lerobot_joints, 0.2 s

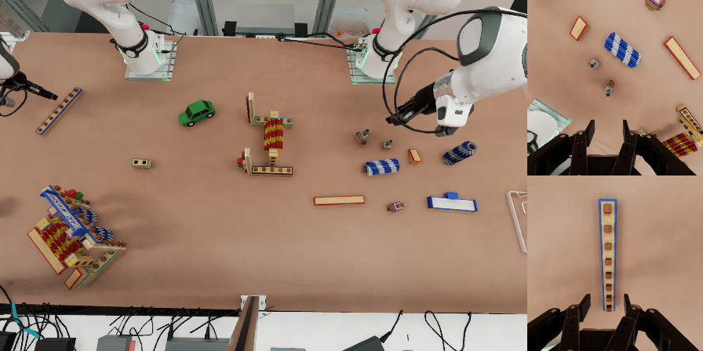R joints 9 12 -60 -145 4 138 -30, 217 -853 89, -24 10 -96, -43 -90 2, 57. L joints -21 -11 17 -137 -12 111 -45, 397 439 249, -24 -22 -95, 70 -71 -1, 50. Camera 839 24 935, -32 0 -95, -1 100 0
{"right_j1.pos": 9.1, "right_j2.pos": 11.7, "right_j3.pos": -59.9, "right_j4.pos": -145.0, "right_j5.pos": 4.3, "right_j6.pos": 137.6, "right_j7.pos": -29.8, "right_grip.pos": 65, "left_j1.pos": -20.7, "left_j2.pos": -11.4, "left_j3.pos": 16.8, "left_j4.pos": -136.9, "left_j5.pos": -12.2, "left_j6.pos": 111.3, "left_j7.pos": -44.6, "left_grip.pos": 57}

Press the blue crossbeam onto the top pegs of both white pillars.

{"right_j1.pos": 5.4, "right_j2.pos": 15.2, "right_j3.pos": -56.1, "right_j4.pos": -145.9, "right_j5.pos": 9.7, "right_j6.pos": 140.5, "right_j7.pos": -34.1, "right_grip.pos": 65, "left_j1.pos": -20.7, "left_j2.pos": -11.5, "left_j3.pos": 16.8, "left_j4.pos": -136.9, "left_j5.pos": -12.2, "left_j6.pos": 111.3, "left_j7.pos": -44.6, "left_grip.pos": 57}
